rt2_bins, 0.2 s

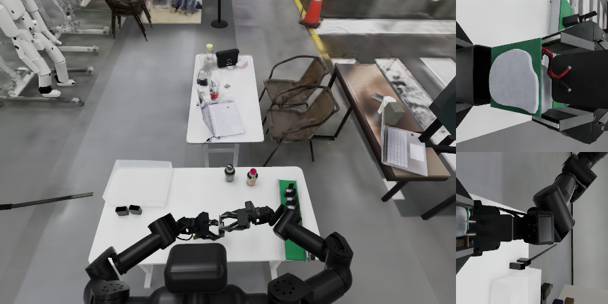R 384 -79 212, -4 96 -29, 100 4 0, 46. L 387 -61 105, 6 -85 -52, -100 -7 0, 56. Camera -62 -56 1307, 62 -4 -78, -3 -100 3

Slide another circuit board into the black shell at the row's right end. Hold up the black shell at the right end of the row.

0 128 127 123 126 127 136 255 128 128 128 128 128 128 220
